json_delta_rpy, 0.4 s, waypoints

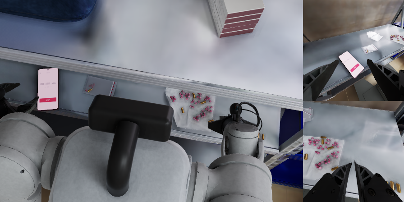R 328 -241 28, 55 7 -83, 14 -99 1, 13. L 254 399 139, 74 -33 -59, -41 -91 0, 82. Camera -87 -63 1232, 33 6 -94, 19 -98 0

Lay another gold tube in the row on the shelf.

{"right": {"position": {"x": 57.5, "y": 115.4, "z": -4.0}, "rotation": {"roll": 0.6, "pitch": -0.5, "yaw": 14.4}}}
